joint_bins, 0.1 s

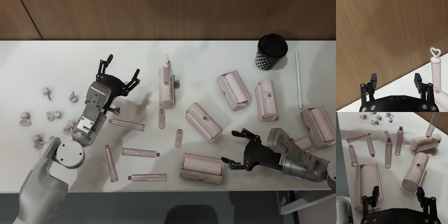R joints -4 53 -8 -100 30 7 53, 413 -177 83, 38 84 -39, 92 -39 7, 70. L joints -13 23 26 -93 -13 0 -2, 595 112 174, 91 -41 8, -38 -89 -24, 70. Camera 146 3 872, 42 -1 -91, 1 -100 2

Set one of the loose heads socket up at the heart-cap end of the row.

130 130 126 129 128 128 132 255 128 128 128 128 128 128 128 255
